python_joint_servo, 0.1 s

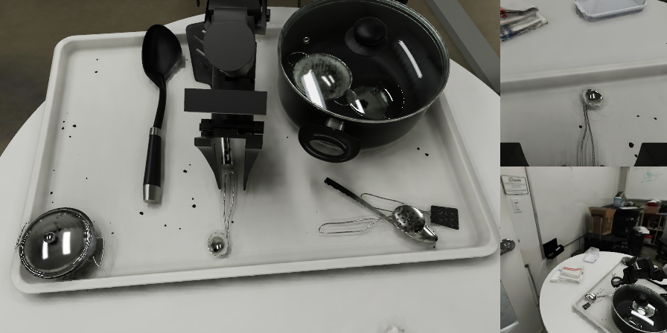R joints -2 173 123 18 1 1, 663 -29 22, 84 -5 -54, -6 -100 0, 34. Camera 901 0 539, -45 0 -89, 0 100 -1
arm.servo_j([-0.041, 3.028, 2.138, 0.314, 0.011, 0.014])
arm.gripper.move(0.034)

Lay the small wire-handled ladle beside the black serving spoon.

arm.servo_j([-0.050, 3.032, 2.136, 0.290, -0.011, 0.000])
arm.gripper.move(0.033)
